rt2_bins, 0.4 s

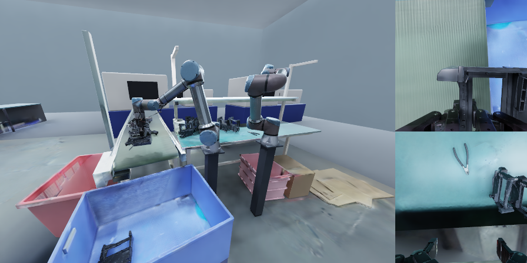R 378 -349 428, 48 1 -88, 1 100 2, 88. L 137 826 108, 0 -1 -100, -100 -10 0, 19. Camera -900 611 473, 93 -22 -30, -23 -97 0

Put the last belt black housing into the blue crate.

0 128 136 121 128 130 128 118 37 113 114 127 128 132 255
